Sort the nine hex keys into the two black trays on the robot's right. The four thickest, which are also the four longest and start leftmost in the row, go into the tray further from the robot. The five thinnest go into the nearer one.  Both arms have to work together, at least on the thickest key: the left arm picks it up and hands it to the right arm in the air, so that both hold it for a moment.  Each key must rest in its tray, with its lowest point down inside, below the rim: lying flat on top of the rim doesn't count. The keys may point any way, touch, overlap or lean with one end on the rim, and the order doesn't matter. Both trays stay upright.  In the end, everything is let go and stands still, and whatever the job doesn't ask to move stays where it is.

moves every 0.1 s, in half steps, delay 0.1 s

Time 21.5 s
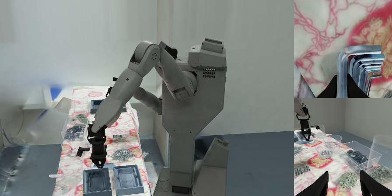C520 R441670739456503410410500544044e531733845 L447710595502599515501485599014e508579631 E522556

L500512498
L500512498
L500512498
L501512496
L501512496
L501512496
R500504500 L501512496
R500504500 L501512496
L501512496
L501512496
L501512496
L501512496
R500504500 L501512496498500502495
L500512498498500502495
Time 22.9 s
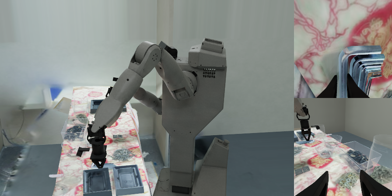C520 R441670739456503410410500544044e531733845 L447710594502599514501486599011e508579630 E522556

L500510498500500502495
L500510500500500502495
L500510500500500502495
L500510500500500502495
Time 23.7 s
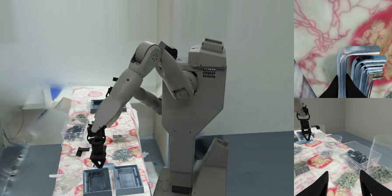C520 R441670739456503410410500544044e531733845 L447710594501599514501486599010e509578631 E522556

L498452502
L500436500
L500432498
L501440496
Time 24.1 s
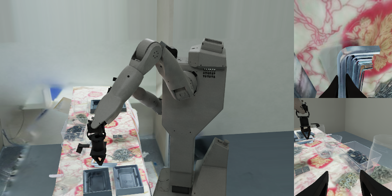C520 R441670739456503410410500544044e531733845 L447702595501599515502485599010e510575633 E522556

L502466500
L500484500
L502496500
hold
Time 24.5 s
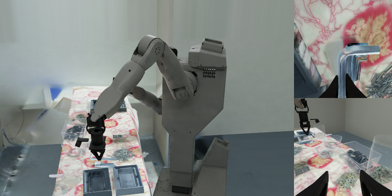C520 R441670739456503410410500544044e531733845 L447698595501599514502486599010e512572635 E522556

R500504500
hold
hold
hold
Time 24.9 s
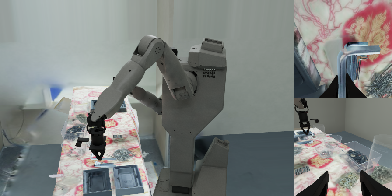C520 R441670739456503410410500544044e531733845 L447698595501599514502486599010e512572635 E522556

hold
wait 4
R502504498500498500500 L500482512504508509500
R505504497 L498460524507514516500
R507502495500496500500 L495444538508518522500
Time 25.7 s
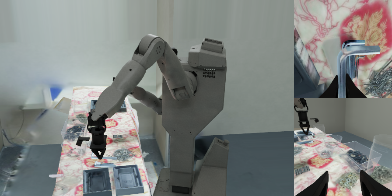C520 R441670738456503410410500544044e530733846 L448694598497598518508482598010e517569636 E522556

R507502495e493494515 L494442546508518524500
R507504493500494500500e492492519 L497446552510520524500
R507504497 L498452557512520525500e579482492
R507502497500496500500 L503464562512520525500e578490486
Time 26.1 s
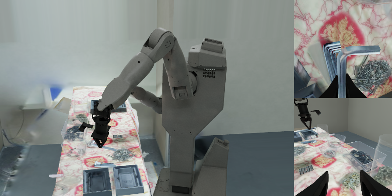C520 R443671737459504409409500541044e530732847 L447683607484596525525480595010e529564636 E522556

R509502494498494500500 L502470565511520526500
R509502494498494500500 L503478572510520524500
R507500493500494502500e493492515 L505482570510518522500
R509502494500494502500e491492517 L506484568508518522500e562506485
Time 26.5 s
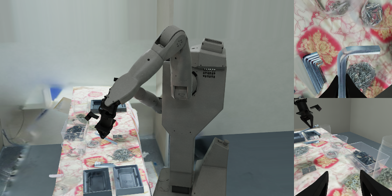C520 R444670736462502408408500538044e530732848 L448679620475591534539477589010e540562635 E522556

R509502496500494500500 L503484570510518524500e565512479
R507502495500494500500 L501484571510518524500
R509502494 L503486574512518523500
R507500493500496500500 L505488570510518522500
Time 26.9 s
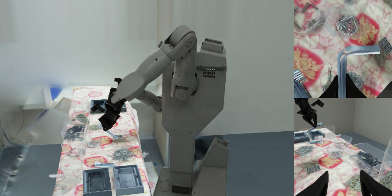C520 R446670735465503406406500535044e528730849 L450674634465583544555480581010e552563633 E522556

R510502492498494500500 L503488570510518522500
R512502492498492500500 L505488572510518522500e547528474
R510502492500494502500e494494511 L503488574510518522500e546534470
R507504493500494502500e492494513 L500486575512518523500
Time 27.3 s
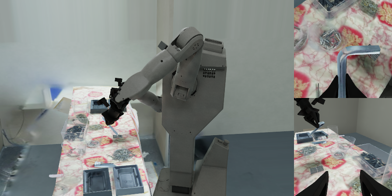C520 R448670733469502405405500531044e528730849 L451672646461576552566484574010e558565630 E522556

R509502494 L501488573512518523500
R507504495500496500500 L503490572510518522500
R509502494498494500500 L503490574510518522500
R509500494498494500500 L502488576512518523500e520542467
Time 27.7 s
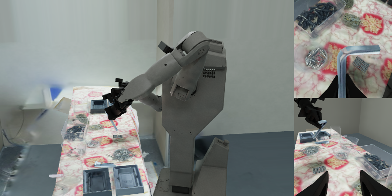C520 R450670732473501404404500527044e527729850 L452669661457565563577490563010e564571625 E522556

R510502492500494500500 L500488575512518523500e517546464
R510504492500494500500 L500488577512520525500
R509502494500494500500 L500490577512520523500
R509502494498494500500 L500490577519522516500
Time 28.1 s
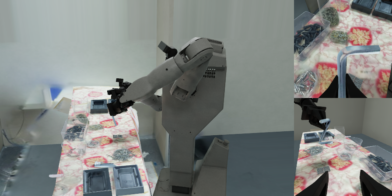C520 R451670731476501403403500524044e527729850 L453667673457556571585498553010e565577619 E522556

R510502492498494500500 L500490577526524511500
R510504492500494500500 L500494577531528508500
R510502492500494500500 L498494577531528508500e458586443
R507500493 L496492577531526508500e453592445
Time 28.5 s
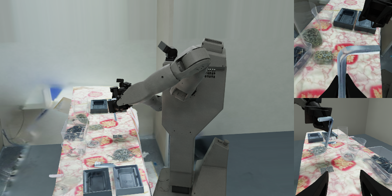C520 R453670730479501402402500521044e526728850 L454665690470537588594494534010e558590610 E522556

R507500493498496500500 L498490579531526510500
R507502493498494500500 L498490577531528510500
R507502493 L499494573529526507500
R503502496 L497500548520516504500
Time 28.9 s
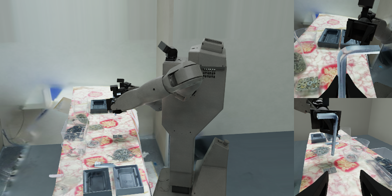C520 R454670729482501402402500518044e526728850 L454662703485519597599496516010e549604603 E522556

R505502497 L499502540516514503500
R505502497500498500500 L499500538515514505500
R505502495 L497496540517514505500
R503502496 L499502536516512501500
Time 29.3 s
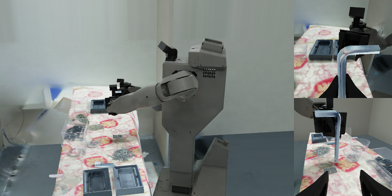C520 R455670729482501402402500518044e526728850 L454662710494510599600497507010e542615600 E522556

R503502496500496500500 L499502528512510502500
R505504497 L498502522510506502500
R502502498 L499500518508506501500
R502504498 L499500518508506501500
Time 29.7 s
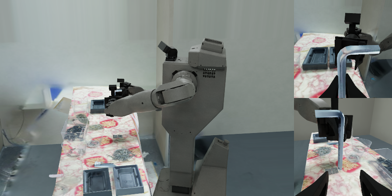C520 R455669728483501401401500517044e525728850 L454662713498505600600497502010e537622599 E522556

R502504498 L497500518508506501500
R502504498 L498502520508506501500
L499502514506504501500
R500504498 L499502508
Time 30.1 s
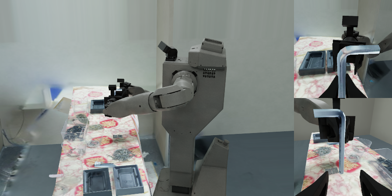C520 R455669728484501401401500516044e525728850 L454661717502501600600499498010e535627598 E522556

L499502504
hold
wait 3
R498506477500500500494
R497510459500500500494
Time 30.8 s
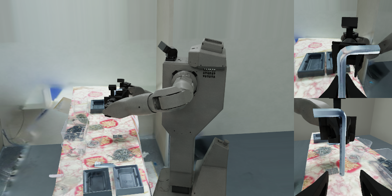C520 R456670726484501401401501516040e524728848 L454661717502501600600499498010e534628598 E522556

R500506457498498500488
R498502467498500502492
R494502475500502502495
R492504478
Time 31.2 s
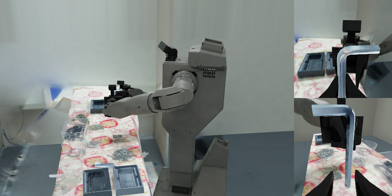C520 R456670719485500401401501515030e522729844 L454661717502500600600499498010e534628598 E522556

R495504483 L500504500
R497504485 L500504500
R494504487
R492504486 L500504500
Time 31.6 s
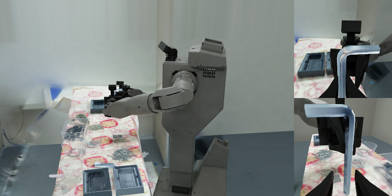C520 R455670716485500401401501515030e521729841 L454661717502500600600499498010e534628598 E522556

R495504485
R497504485
R498504491500500500494
R496504497500500500494
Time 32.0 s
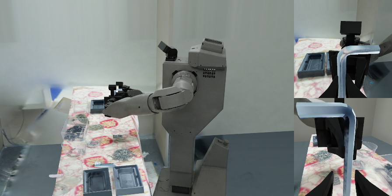C520 R455670714485499401401501515026e520729839 L454661717502500600600499498010e534628598 E522556

R496504501502502500488
R496506501502502500488
R498504502500500500489
R500506500500500500492 L500504500
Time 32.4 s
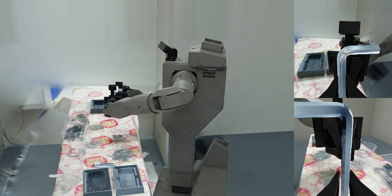C520 R454670714484500401401500516010e519729839 L454661717503500600600499497010e534628598 E522556

R502504500500500500494 L498504500
R500504500500500500494
R500504500500500500495 L498504500
R500504500500500500504 L498504500
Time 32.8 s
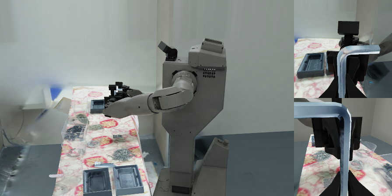C520 R454670714484500401401501516010e519729839 L454661717503500600600499497010e534628598 E522556

R500504500
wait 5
R500504500
hold
hold
R500504500
hold
hold
hold
L500502500500500500515
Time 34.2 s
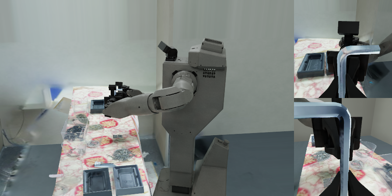C520 R454670714484500401401500516010e519729839 L454661717502500600600499498011e534628598 E522556

L500502500500500500515
L502506498500500500510
L506510499
L506506501
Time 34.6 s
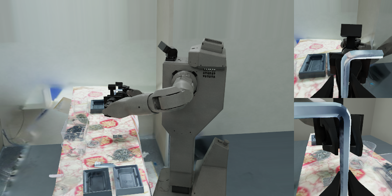C520 R454671714484501401401500516010e519729839 L453660717501499600600499499023e535627598 E522556

L504504501
L501506474
L499506449
R500504520 L497506430
R503504539 L493504426494496501500
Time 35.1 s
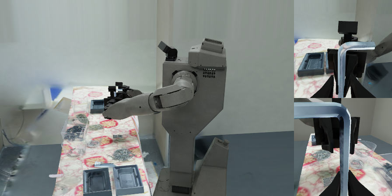C520 R454670714484500401401500516010e520729841 L454662710503499600600498497023e537623599 E522556

R498504555502500500500 L498504433484486497500
R488506563504502501500 L498506443477478494500
R493506539 L501502460480482496500
R489506537514502503500 L504504458478482496500
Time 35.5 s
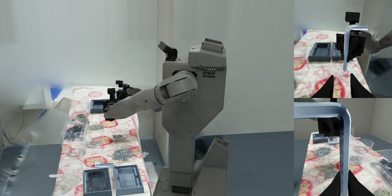C520 R453671724484503401401500516010e521726848 L453662697491512599599496510023e547608602 E522556

R484506542522500502500 L501510451475476491500
R474502552528500503500 L507516442472472489500
R463498560528504505500 L505508438469472492500
R461500556528504505500 L504506446469474492500
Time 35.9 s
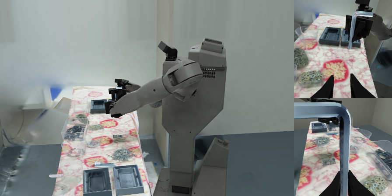C520 R449672733484520403401497515010e517718857 L453664687475531592596493529023e556593609 E522556

R462502552528502505500 L505508452469474490500
R462504552528502505500e466422563 L504510454471474491500
R460502554528502505500e468416565 L504512454471474491500e541446544
R459502558528504503500 L503514452469474490500e537452543
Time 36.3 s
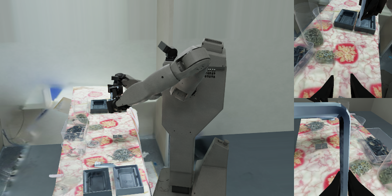C520 R444673742484537408401492514010e511705866 L453666678462550578588495547023e564580617 E522556

R457496559528504505500 L505514452469474490500
R459496556528504505500e477418549 L503514448474474487500
R462500552528502503500e479414547 L502514443478474486500
R461498556528502503500 L501520437486476479500
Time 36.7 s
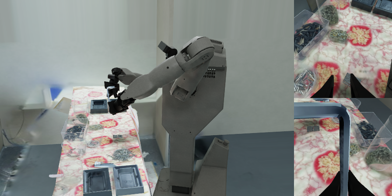C520 R438674749484550415401489513010e507693874 L454668669455564562579497561023e567573624 E522556

R456492563528504505500 L500522431491478474500
R454492561527506507500 L496524424493478472500
R459496556526504505500e488416530 L496524424493478472500e479496506
R462500554526502505500e489416528 L497526426494480475500e480500500
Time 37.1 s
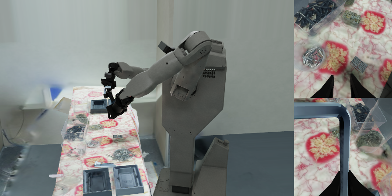C520 R430675761481566427402485511010e504676880 L454672654461577550566486574023e564568628 E522556

R461496556526502503500e491418525 L495524428496480477500
R456492561527504507500 L493524428496482477500
R456490561527504509500 L497530428494482475500
R465502557528502505500 L495530428496482477500
